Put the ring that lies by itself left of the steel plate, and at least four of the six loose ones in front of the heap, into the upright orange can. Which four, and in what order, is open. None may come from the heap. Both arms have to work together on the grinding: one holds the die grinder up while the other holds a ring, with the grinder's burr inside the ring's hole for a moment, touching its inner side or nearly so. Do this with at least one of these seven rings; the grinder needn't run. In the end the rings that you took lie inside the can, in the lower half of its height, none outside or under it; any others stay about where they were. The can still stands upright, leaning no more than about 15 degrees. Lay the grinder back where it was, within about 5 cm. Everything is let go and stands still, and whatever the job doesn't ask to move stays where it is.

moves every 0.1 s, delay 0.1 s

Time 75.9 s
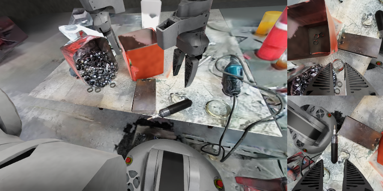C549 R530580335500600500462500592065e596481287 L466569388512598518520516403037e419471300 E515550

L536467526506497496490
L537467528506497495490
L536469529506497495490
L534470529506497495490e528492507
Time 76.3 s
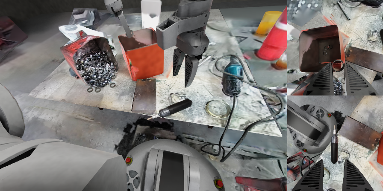C549 R530580335500600500462500592065e596481287 L481554399519594528525523406037e428467303 E515550

L525479522505497497490
L519484517504498498490
L510493508
L502499503
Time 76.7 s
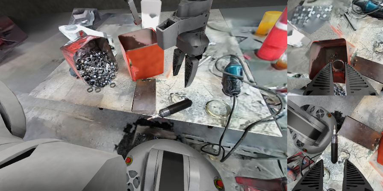C549 R530580335500600500462500592065e596481287 L491545407522591534529527408037e435466305 E515550

hold
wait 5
L501503504e502502503
L502513515500501501490e508507511
L502528529500502502490e515516523
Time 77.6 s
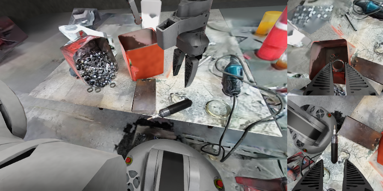C549 R530580335500600500462500592065e596481287 L491546409522591534530527408037e437467307 E515550

L503545539500504503490e522526532
L501562543498505504490e527537539
L498577543497505505490e531547542
L495592536496505506490e533555540
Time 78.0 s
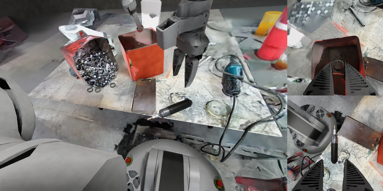C549 R530580335500600500462500592065e596481287 L491563426519592534525529407037e446477318 E515550

L492600526495506507490e532560535
L490601515495507508490e530563529
L487598504494507508490e526561522
L487586496494506507490e522554515
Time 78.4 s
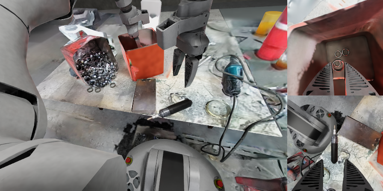C549 R530580335500600500462500592065e596481287 L487599436513595528515526405037e457499331 E515550

L489570491495505505490e516543509
L494544491496504503490e509527504
L497519496498502502490e504512502
L499507497
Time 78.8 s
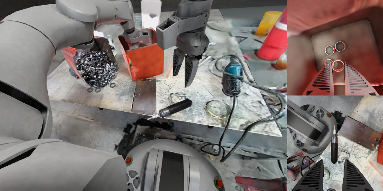C549 R530580335500600500462500592065e596481287 L483621435508597522508522403037e463514334 E515550

L499503498
hold
hold
hold
hold
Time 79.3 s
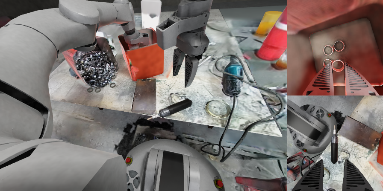C549 R530580335500600500462500592065e596481287 L483622434508597522508521403037e463515335 E515550

hold
L500503500
L501506500
L501506500
L501505501
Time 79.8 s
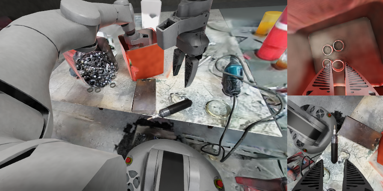C549 R530580335500600500462500592065e596481287 L483624434507597521508521402037e464516335 E515550

L500502502501500500517
L500502501501500500517e497498500
L500500501500500500513
L499498501
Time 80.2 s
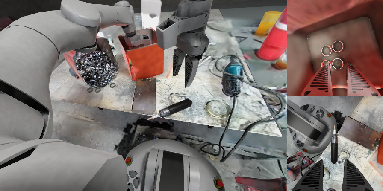C549 R530580335500600500462500592065e596481287 L483625434508597522508521403051e463516335 E515550

L500490501e496493499
L500482502501501500500
L497466502501500499500
L497450503502501499500e490467494
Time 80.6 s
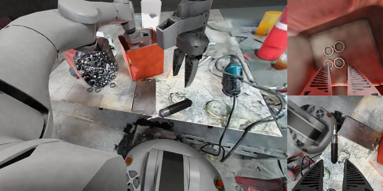C549 R530580335500600500462500592065e596481287 L484620434508597522507521403052e462513334 E515550

L495440502503501499500e483457490
L499434500505502498500
L495436493505502497500
L492438488505502497500
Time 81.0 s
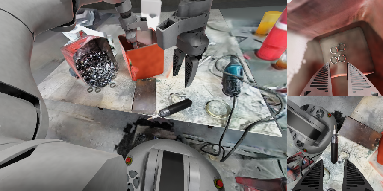C549 R530580335500600500462500592065e596481287 L483599433510596525504525403052e453499330 E515550

L488441481506502497500
L486444476507503497500
L481449471507503497500e448465460
L477452469507503497500e448471456
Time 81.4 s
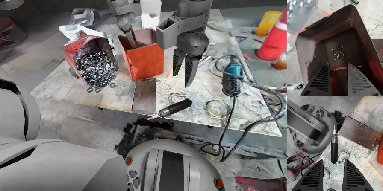C549 R530580335500600500462500592065e596481287 L479578424515594531500532405052e434484319 E515550

L475452467508504496500
L470455468509505496500
L466459470508504495500
L467461472508505495500
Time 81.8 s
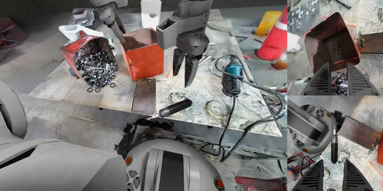C549 R530580335500600500462500592065e596481287 L467563411520590539496541409052e413479302 E515550

L475469480507504496500
L484476487505503496500
L491488494502502498500e492500485
L497496498e500494493
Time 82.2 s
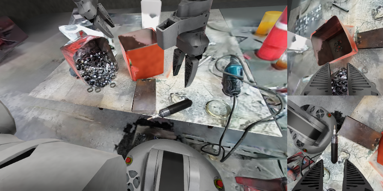C549 R530580335500600500462500592065e596481287 L458554403526586545493548412052e399484289 E515550

L500492503
L500496502
hold
hold
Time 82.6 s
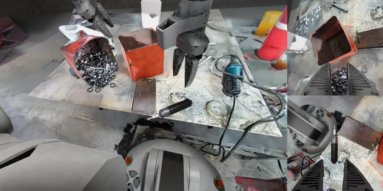C549 R530580335500600500462500592065e596481287 L458553403526585545493548413052e399483288 E515550

L499505502500500501500e501500502
L495520504499503504500e505499508
L490542506496507510500e511498517
L485560507494511514500e518499527
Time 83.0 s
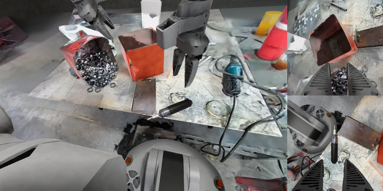C549 R530580335500600500462500592065e596481287 L457557404524587544488547413052e400483290 E515550

L483578502492515517500e522502533
L479590494490517519500e525506537
L477595485487519519500e528510539
L474594476485521518500e528514539
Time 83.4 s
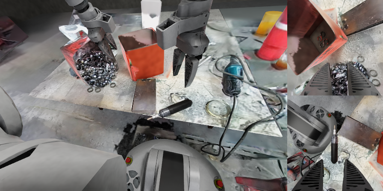C549 R530580335500600500462500592065e596481287 L450586405511595530461532414052e408484302 E515550

L473587469485520517500e526517535
L476574467486518514500e523518529
L480556470488514510500e518516522
L486535480492509506500e511511514
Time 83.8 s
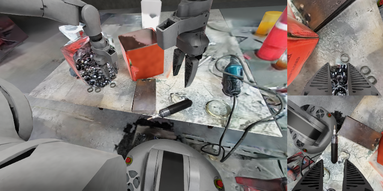C549 R530580335500600500462500592065e596481287 L440617394496599512435506424052e418489314 E515550

L493516491497504503500e505505506
L497506497
L498502499
L498501500
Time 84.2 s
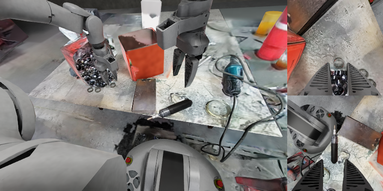C549 R530580335500600500462500592065e596481287 L438623390493600507431501428052e420492317 E515550

L498501500
L498501500
L498500500
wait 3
L499504500
L498509500
L498512500
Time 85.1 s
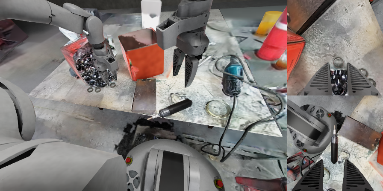C549 R530580335500600500462500592065e596481287 L438624391493599507431500428052e420492318 E515550

L498513500
L498511500
L499509500
L499505501500500500474
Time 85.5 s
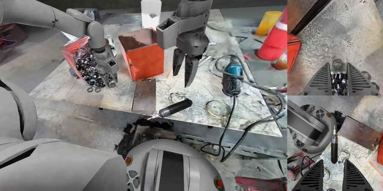C549 R530580335500600500462500592065e596481287 L438628390493599507431500428052e420494319 E515550

L499502501500500500474e497505501
L500501501500500500488e497504500
L499501499499499500490
L499501499499499500490
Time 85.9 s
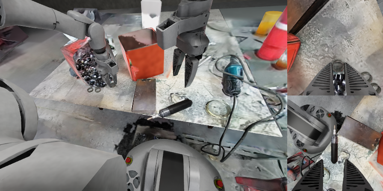C549 R530580335500600500462500592065e596481287 L437629391493599507431500428036e420495319 E515550

L500501499500500500490
L502491496500499499490
L504482494500498498490
L508464491501494497490
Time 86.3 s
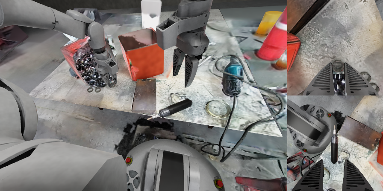C549 R530580335500600500462500592065e596481287 L437627390493599507431500427036e419494317 E515550

L512451489502492495490
L516442491504490494490
L518439493504489493490
L521439496504488493490
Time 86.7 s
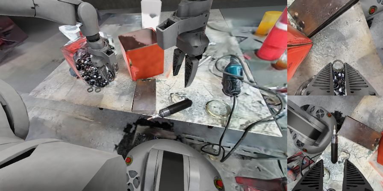C549 R530580335500600500462500592065e596481287 L442609385498600509440506420036e412487308 E515550

L521440499505487492490
L525441503505487492490
L528442506505487492490e506475483
L530446510504487493490e515472489
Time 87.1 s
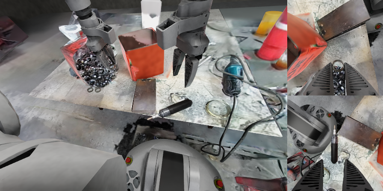C549 R530580335500600500462500592065e596481287 L451587385506599515457516411036e409480299 E515550

L530447516505486493490
L533452521505485492490
L535457523505485492490e527478500
L538462524504485493490e532478503
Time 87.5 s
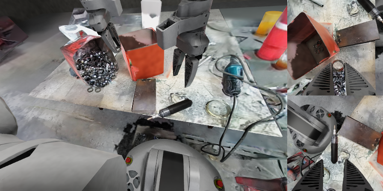C549 R530580335500600500462500592065e596481287 L465567391514596522478525406036e415471296 E515550

L539461526505485493490
L540466523504485493490
L539470520504485493490
L530477514503488494490
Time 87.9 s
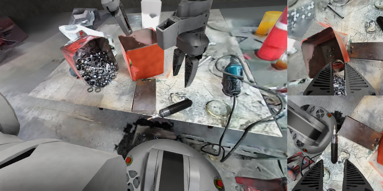C549 R530580335500600500462500592065e596481287 L481552400519593532501532405036e426465298 E515550

L520484508502492496490
L511492503501496498490
L505497501
L502500500
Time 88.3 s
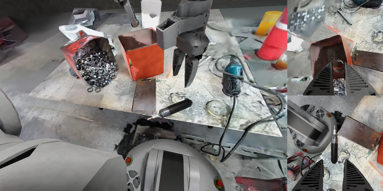C549 R530580335500600500462500592065e596481287 L488546403519591536511535407036e431463299 E515550

L502499500
L502499500
L502499500
L502499500
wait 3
L500503503e503501503
L497511513499498501490e509505511
L493523528499497503490e517511522
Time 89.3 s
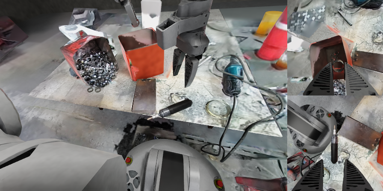C549 R530580335500600500462500592065e596481287 L488547404520591536512534407036e433463300 E515550

L489536540499496505490e525518532
L487550545499495507490e531525538
L485562548499495508490e536534542
L485572548499496509490e540542543
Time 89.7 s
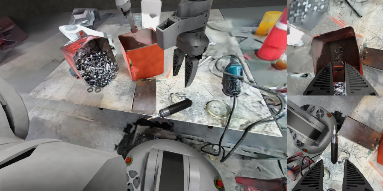C549 R530580335500600500462500592065e596481287 L483561420511592537517535408036e442471312 E515550

L484579544499497510490e542551541
L485585536498497510490e541557537
L486586527498498510490e539561531
L488584517498499510490e535561523
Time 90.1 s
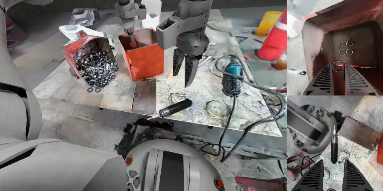C549 R530580335500600500462500592065e596481287 L477589437497593536517536408036e458490326 E515550

L490576510498500509490e531557516
L492566504498500507490e525549510
L495551500498501505490e518538505
L497532498499501503490e511522502
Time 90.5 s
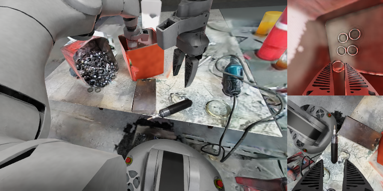C549 R530580335500600500462500592065e596481287 L473616442487593535515536408036e469509333 E515550

L499515498e504508500
L500502501
L500500500
hold
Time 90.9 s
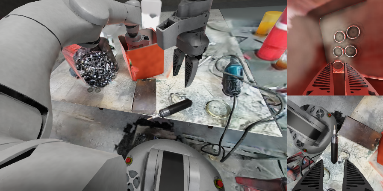C549 R530580335500600500462500592065e596481287 L472622441486593534514536408036e471514333 E515550

hold
L498498502
L499499502
hold
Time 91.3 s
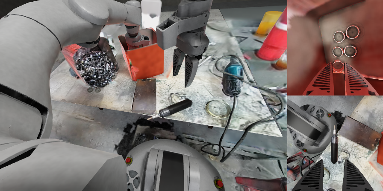C549 R530580335500600500462500592065e596481287 L472622441486593534513536408036e471514333 E515550

hold
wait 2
L500505499
L500510499
L500510500
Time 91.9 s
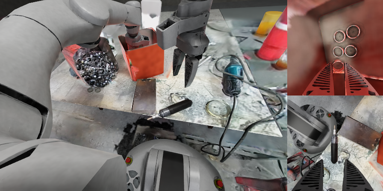C549 R530580335500600500462500592065e596481287 L472622441485593534513536408036e471515333 E515550

L500508500
L501504501500500500518
L501502501500500500518
L501501500500500500514
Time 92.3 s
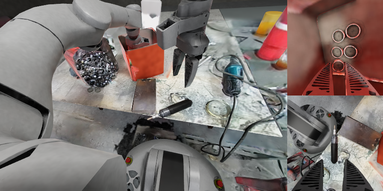C549 R530580335500600500462500592065e596481287 L472625441485593534513536408045e471517333 E515550

L501500499
L502492500
L503483502500500498500
L505467502500499497500
